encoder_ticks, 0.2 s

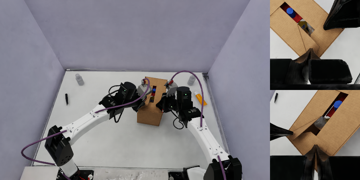R joints 13 77 60 -18 -27 8, 348 -144 206, 61 60 -51, 47 -80 -37, 0. L joints -45 101 90 -22 12 8, 346 -66 219, 45 -71 -54, -85 -53 0, 0. Camera -86 -35 980, 56 2 -83, 2 -100 -1
2199,2925,2729,1846,1736,2145,0,1541,3197,3067,1802,2184,2135,0

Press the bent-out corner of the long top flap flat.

2196,2946,2719,1813,1736,2138,0,1520,3210,3048,1807,2165,2116,0
